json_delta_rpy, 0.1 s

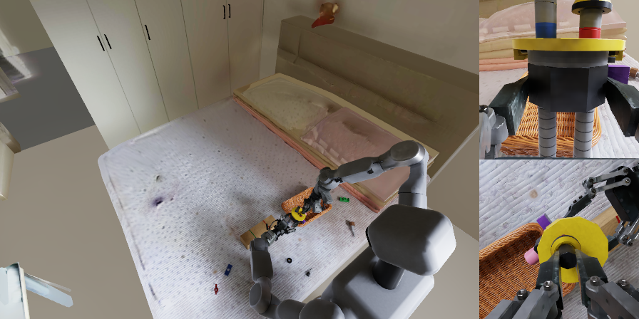R 452 -231 246, 12 21 -97, 42 87 24, 17. L 481 -207 169, 6 -100 0, -99 -6 -14, 64. Camera 41 520 1495, 56 -40 -73, -58 -81 0

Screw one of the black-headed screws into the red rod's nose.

{"right": {"position": {"x": -0.1, "y": -0.3, "z": 0.0}, "grip": 0.00}, "left": {"position": {"x": -0.2, "y": -0.5, "z": 0.7}, "grip": 0.50}}
